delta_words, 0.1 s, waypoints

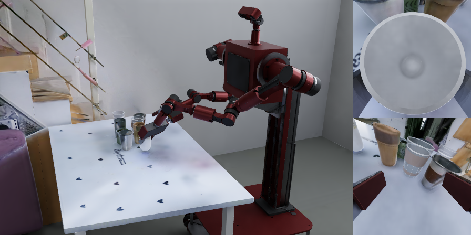R -121 811 2197, -87 37 -32, -44 -29 85, 92. L -172 835 1925, -44 79 43, 69 0 72, 63. Camera 908, 0 34 94, 100 0 0

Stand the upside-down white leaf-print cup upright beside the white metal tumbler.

R up 2 near 2 tipaway 0 L right 1 down 6 away 1 tipnear 1 cw 1 close 41
